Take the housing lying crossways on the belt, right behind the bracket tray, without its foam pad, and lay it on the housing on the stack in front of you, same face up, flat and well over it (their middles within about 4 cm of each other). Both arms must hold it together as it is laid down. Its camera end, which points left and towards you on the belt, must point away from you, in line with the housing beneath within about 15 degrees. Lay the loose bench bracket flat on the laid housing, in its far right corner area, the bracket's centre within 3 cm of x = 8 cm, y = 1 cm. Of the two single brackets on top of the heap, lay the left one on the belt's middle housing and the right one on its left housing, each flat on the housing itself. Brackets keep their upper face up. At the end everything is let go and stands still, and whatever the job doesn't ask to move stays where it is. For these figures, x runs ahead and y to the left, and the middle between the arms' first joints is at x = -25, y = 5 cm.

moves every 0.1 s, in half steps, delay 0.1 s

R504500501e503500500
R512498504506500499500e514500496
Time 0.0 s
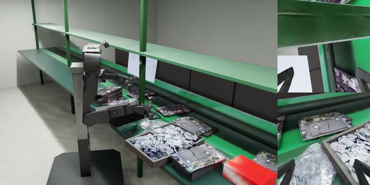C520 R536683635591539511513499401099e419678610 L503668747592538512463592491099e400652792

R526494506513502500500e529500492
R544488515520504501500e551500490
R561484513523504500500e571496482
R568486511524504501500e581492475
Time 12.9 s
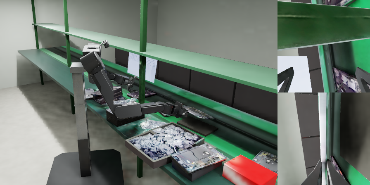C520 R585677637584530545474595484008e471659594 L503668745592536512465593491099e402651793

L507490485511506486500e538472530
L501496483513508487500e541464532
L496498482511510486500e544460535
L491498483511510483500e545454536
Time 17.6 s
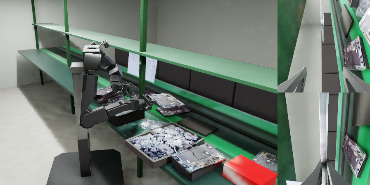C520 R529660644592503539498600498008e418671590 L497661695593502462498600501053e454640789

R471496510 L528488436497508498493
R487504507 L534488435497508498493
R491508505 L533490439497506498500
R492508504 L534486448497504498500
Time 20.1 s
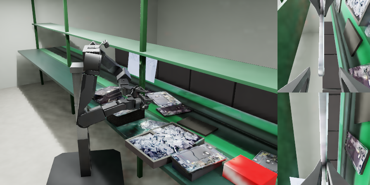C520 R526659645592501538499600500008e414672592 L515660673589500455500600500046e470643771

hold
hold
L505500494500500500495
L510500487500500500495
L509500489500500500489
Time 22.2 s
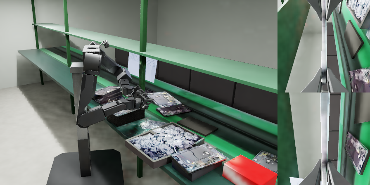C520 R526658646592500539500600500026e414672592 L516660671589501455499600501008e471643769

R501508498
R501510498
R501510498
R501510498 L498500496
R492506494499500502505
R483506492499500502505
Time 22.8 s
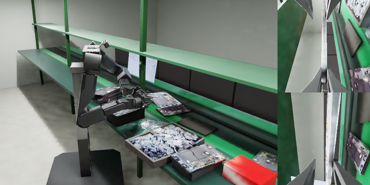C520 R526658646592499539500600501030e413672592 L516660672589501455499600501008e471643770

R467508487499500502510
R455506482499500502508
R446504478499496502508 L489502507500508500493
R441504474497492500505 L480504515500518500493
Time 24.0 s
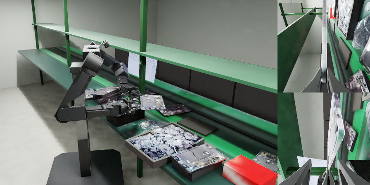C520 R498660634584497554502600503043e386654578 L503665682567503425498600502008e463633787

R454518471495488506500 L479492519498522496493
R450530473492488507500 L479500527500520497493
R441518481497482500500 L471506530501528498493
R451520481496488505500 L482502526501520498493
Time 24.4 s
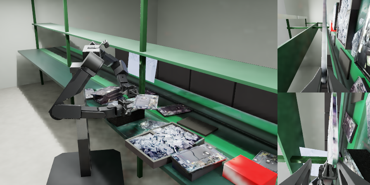C520 R487661631578495562504600503043e380647574 L496665685549500413499600499008e461629792

R447530483495488509500 L488506531504518498493
R438518494498482503500 L480506532501526498493
R451518491496486505500e475466490 L483500525501518498493
R447524496497486508500e474468494 L484508530503518500493
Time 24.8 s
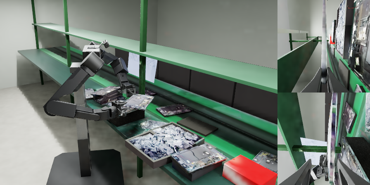C520 R476664630572499569501600501043e374639572 L490667690535501406498600500008e459625796

R439516503498486503500 L472506532500528497493
R449518503498488506500 L487500526501518496493
R444524509497488508500 L488508528503518500493
R437518519499484502500 L475506531500528500493
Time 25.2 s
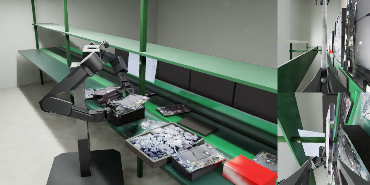C520 R467665630566499575502600500043e370634571 L485668694517500402498600500008e458622798

R448518517499486504500 L486504527501518498493
R442526518498488509500 L488510528504516498493
R435518525499484504500 L474506533501526498493
R444518519501488506500 L485502526501518498493
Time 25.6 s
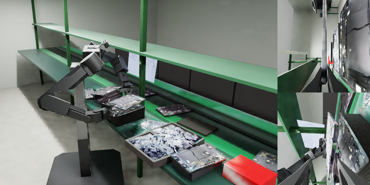C520 R457666634558498581503600500043e367631571 L478669700499500400499600500008e458620799

R443522521499488507500 L493506522501512498493
R443518524500486503500 L491502518500514500493
R446516523501490506500 L494502513501510498493
R465518525499494507500 L502500507
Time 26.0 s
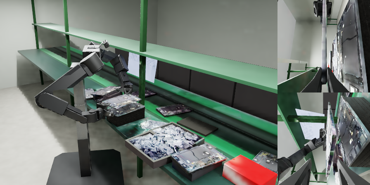C520 R449668638552499585502600500043e365629572 L475671703490500400499600500008e458619799

R477512533499492504500 L505498504
R485506526500494503500 L504496501
R497500523 L504496501e492502504
R504500524 L504496501e492502504
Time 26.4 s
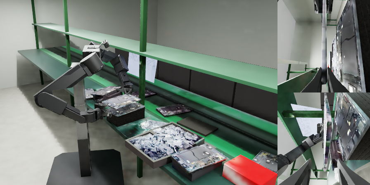C520 R445671642550502587499600499043e363629574 L475672703489502401498600502008e458619799

R504496521 L507492501
R508494519
R508496519
R510494523
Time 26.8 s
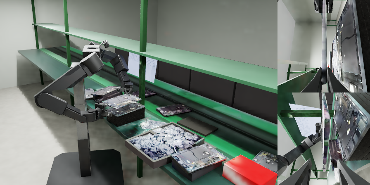C520 R445671644549502587498600499043e363630575 L476671704489501401499600501008e458619799

R508494519
R508494519
R508496519
R508494516
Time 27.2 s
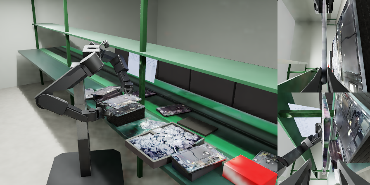C520 R447671647550502587498600499043e363632576 L476671704490501401499600501008e457619800

R504494511
R502496507
R499498507
R499496507
R501498506
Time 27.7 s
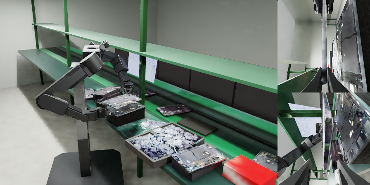C520 R447671648549501587498600499043e363633577 L476671704490501401499600501008e457619800

R502498504
hold
hold
hold
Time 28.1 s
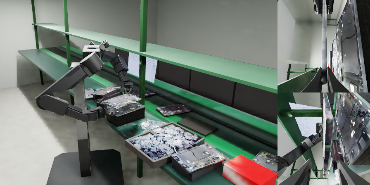C520 R447670648549501587499600500043e364634577 L476671703490501401499600501008e457619800

hold
R508500506
R516500512
R514496511501500498491
R506494505501500498491
R497500500500500500494
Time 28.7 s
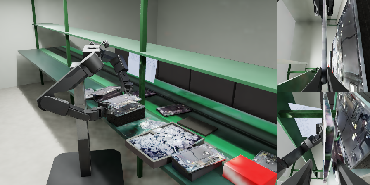C520 R449670650549501587499600500034e365636577 L476670703490501401499600501008e457619800

hold
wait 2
R497502498500500500490
R495502496500500500490
R495502496499500502470
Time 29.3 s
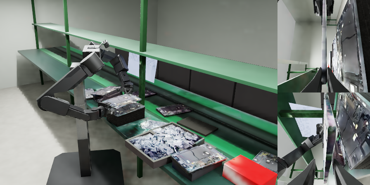C520 R449670650549500587500600500023e365636578 L476670703490501401499600501008e457619800

R497502498499500502477
R497500498500500500490
R498500496500500500493 L500504503
R498500496500500500493 L500504503
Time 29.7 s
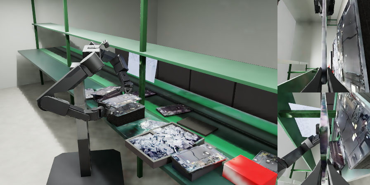C520 R449670650549500587500600500008e364636578 L476670703490500401500600500008e457620799

R498500496500500500493 L499504502
R497516500498500499493 L502516504501502498493
R495530503500502497493 L503530505500502497493
R497552508498504496493 L505550507499504494493
R499562507497506495493 L513560506502502494493
R506552505497506495493 L519548505503500492493
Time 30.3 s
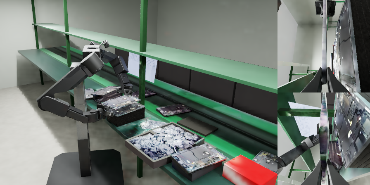C520 R447676651551499586503600499008e364638581 L475676704486499401502600498008e458623797

R506544502 L516538505
R506538502500502497493 L513534506502500497493
R506536502 L513532503
R507530501 L513528503
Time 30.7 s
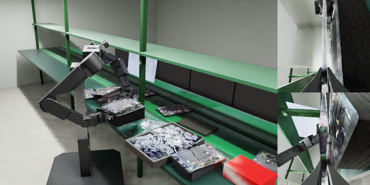C520 R447683652552498585505600500008e364642585 L476682705485500401505600499008e459627794

R507524498 L510524503
R507522498 L510522503
R507520501 L510520503
R508520499 L510520503
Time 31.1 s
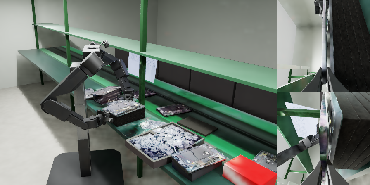C520 R447686652552498585505600500008e365644586 L476685705484500401505600499008e459630793

R508520499 L510520503
R507516498 L510516503
R507512498 L510512503
R506510499 L510510503
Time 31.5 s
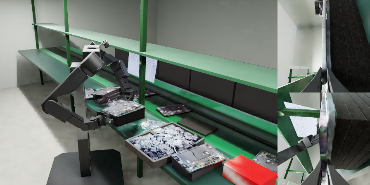C520 R447688652552497585506600500008e366645587 L476686705484500401505600499008e460631792

R506508499 L510510503
R507508498 L510510503
R507508498 L509510502
R506506499 L508508503
R504504498 L506506502
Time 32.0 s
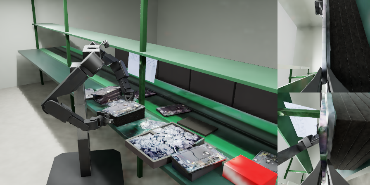C520 R447688652552497585506600500008e366646587 L476687705484500401506600499008e460631792

R504504498 L506504502
R504504498 L503504502
R503504500 L503502502
R501504498 L503502502
L503502502
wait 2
R501502498499500502515 L502502501498500499515
R501502498499500502515 L502502501498500499515
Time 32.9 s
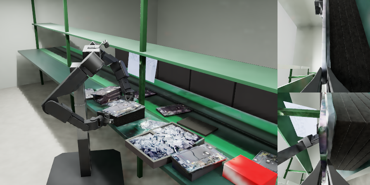C520 R447688652552497585506600499008e367646587 L477687705485499401506600498009e460631791

R501502498500500500513 L502502501501500498513
R500496500 L491494495
R502496501 L492490494
R500496500 L494494495
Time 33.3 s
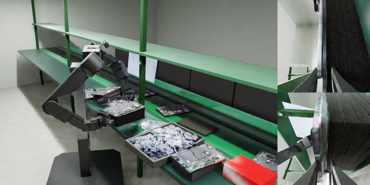C520 R448689652552498585505600499021e367646587 L478688706487501401506600500021e460631791

R500496500 L494494495
R497496495497500500500 L495496503503502500500
R493498487495500503500 L498496512506502499500
R483498476491500505506 L503496522510502497505
